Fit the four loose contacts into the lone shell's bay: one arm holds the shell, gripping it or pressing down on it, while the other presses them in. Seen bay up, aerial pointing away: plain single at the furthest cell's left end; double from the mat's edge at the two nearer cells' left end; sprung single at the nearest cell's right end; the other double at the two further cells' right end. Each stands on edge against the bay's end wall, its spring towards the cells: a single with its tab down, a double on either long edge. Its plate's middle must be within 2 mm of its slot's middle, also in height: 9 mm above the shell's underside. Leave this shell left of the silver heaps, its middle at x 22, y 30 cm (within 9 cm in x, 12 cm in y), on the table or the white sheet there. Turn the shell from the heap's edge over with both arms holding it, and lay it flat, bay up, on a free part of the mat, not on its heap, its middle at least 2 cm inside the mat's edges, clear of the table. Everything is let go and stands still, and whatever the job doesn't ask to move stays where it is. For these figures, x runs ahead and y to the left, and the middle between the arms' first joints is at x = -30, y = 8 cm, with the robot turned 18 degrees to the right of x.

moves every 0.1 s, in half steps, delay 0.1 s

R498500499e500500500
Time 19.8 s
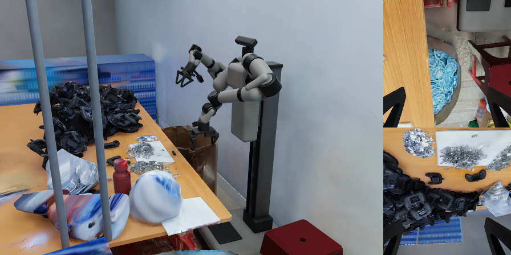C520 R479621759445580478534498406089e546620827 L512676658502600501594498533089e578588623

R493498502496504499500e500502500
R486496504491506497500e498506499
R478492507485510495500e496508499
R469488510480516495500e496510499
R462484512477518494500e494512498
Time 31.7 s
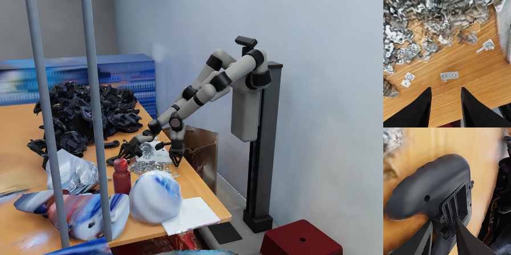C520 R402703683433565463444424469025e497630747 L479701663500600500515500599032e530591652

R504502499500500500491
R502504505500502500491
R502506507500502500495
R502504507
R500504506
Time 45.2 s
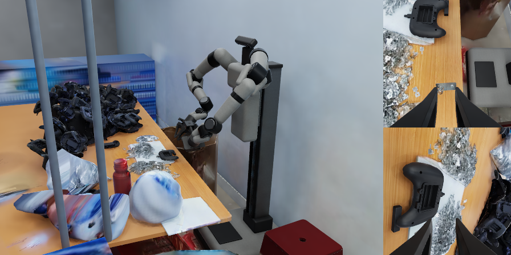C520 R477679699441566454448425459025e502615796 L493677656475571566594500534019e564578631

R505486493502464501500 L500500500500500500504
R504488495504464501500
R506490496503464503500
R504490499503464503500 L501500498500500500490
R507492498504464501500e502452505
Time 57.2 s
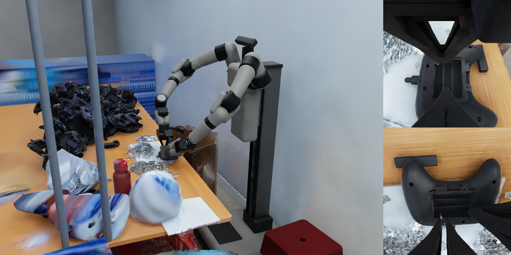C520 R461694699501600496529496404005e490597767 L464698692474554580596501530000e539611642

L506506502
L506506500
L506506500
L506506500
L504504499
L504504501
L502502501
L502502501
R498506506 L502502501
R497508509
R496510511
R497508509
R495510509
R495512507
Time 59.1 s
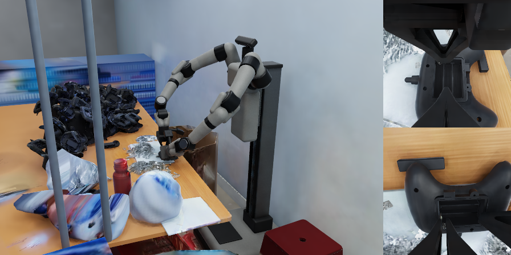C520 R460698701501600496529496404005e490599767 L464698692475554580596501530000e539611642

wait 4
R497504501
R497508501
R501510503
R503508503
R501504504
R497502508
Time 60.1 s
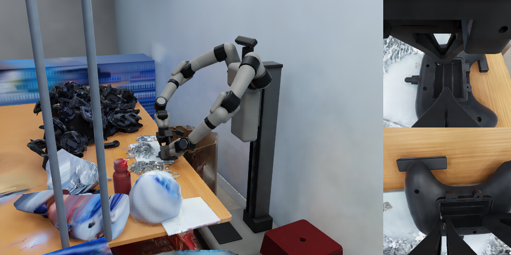C520 R460699702501600496529496404005e490599767 L464698692475554580596501530000e539611642

R498502506
R500502506
R501500504
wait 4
R499500504
R499500504
R499500504
hold
L503502499
R500500500500500500514 L503502499
R500500500500500500505 L503502499
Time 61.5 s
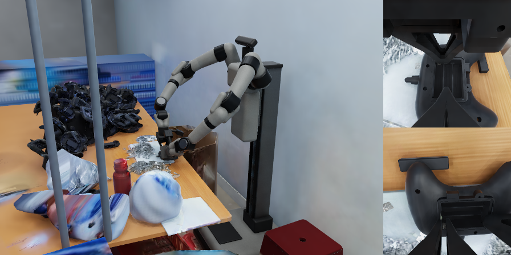C520 R460699702501600496529496404006e490599767 L464698692475554580596501529000e539611642

hold
hold
R501500496
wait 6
R501490498502498501500
R501482496504498501500
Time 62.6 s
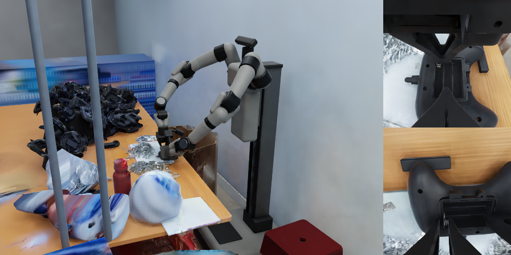C520 R460699703501600496529496404009e490599767 L464698692475554580596501529000e539611642

R500480494517500506491
R505482487528500510491
R505494485516498508500
R500502494
R492510512
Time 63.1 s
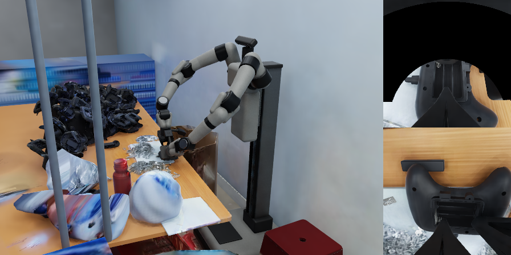C520 R462697700497600509531509405000e490598762 L464698692475554580596501529000e539611642

R490508511
R493506508
R495504507
R496502505
R496502505
R496502505
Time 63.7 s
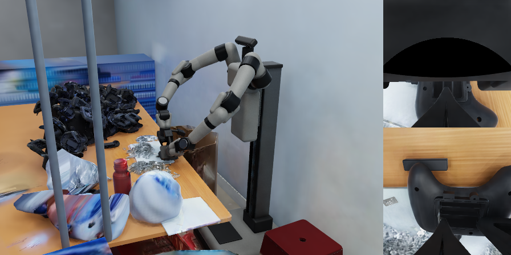C520 R461698701497600509530509405000e490598763 L464698692475554580596501529000e539611642

R499502504
hold
hold
hold
hold
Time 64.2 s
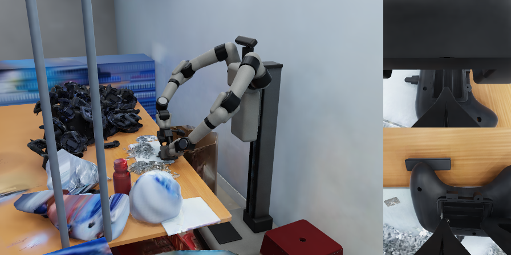C520 R460698702496600509530510405000e490598763 L464698692475554580596501529000e539611642

R500504500
R498508499
R499510497
R499508496
R503506491
R503508491
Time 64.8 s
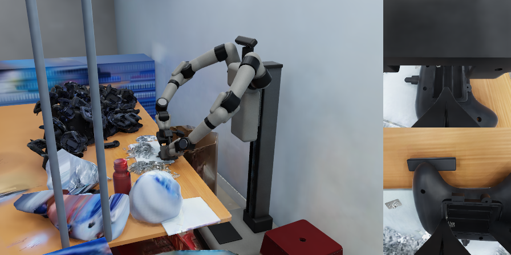C520 R459700703496599510529511405000e490599763 L464698692475554580596501529000e539611642

R505512491
R505514493
R505514491
R505512491
R506510494
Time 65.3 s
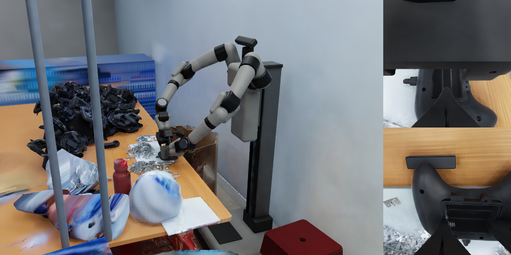C520 R459700703496599510530511405000e490599762 L464699692475554580596501530000e539611642

R506510494
R506510494
R506510494
R506510494
R506510494
R506506494
R507500492
R509496493
R506492494
R504498495
R504504495
R504504495
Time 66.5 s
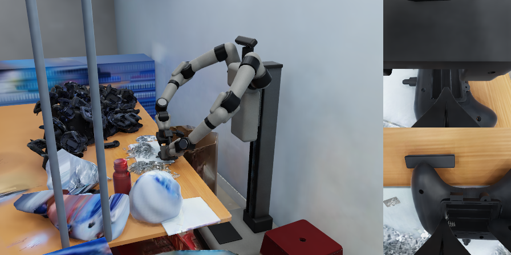C520 R459700703495599510529511405000e490599762 L464699692475554580596501529000e539611642

R506502494
R509502493
R508502494
R506502494
R506504496
R506502494
R506502494
R506502494
R508502490
R510502489
R511502487
R512502485
R510506484
R509510486
R512512485
R514516486
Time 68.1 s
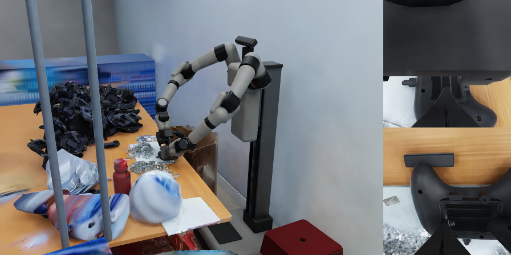C520 R459700702495599511529512405000e490599762 L464699692475554580596501529000e539611642

R515514486
R515514486
R515514486
R515514486
R515514486
R517514487
R517512487
R517514487
R517508489
R517502487
R515498488
R512494490
R514498490
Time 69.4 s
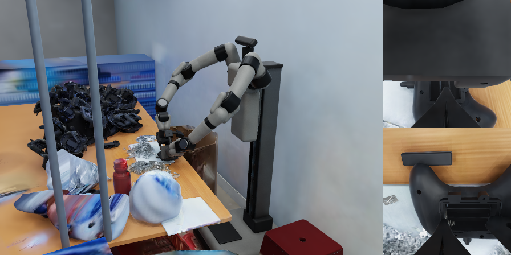C520 R458700702495599510529511405000e490600762 L464699692475554580596501529000e539611642

R514504490
R506506494
R504504495
R506502494
R507500492
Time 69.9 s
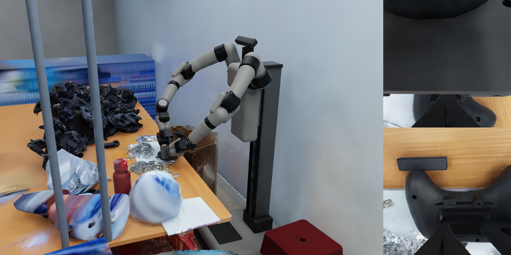C520 R460701701496599510529510405000e490600761 L464699692475554580596501529000e539611642

R504498495
R502498494
hold
hold
hold
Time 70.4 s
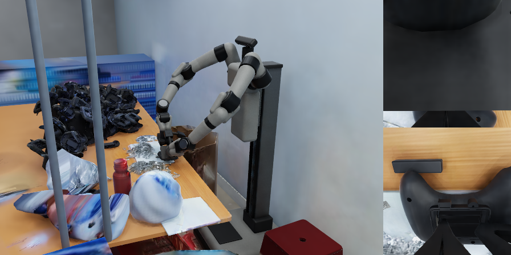C520 R461701700496600509530510405000e490600761 L464699692475554580596501529000e539611642

hold
R496496501
R496494501
R495494502
R491492501
R491496501
R494500500
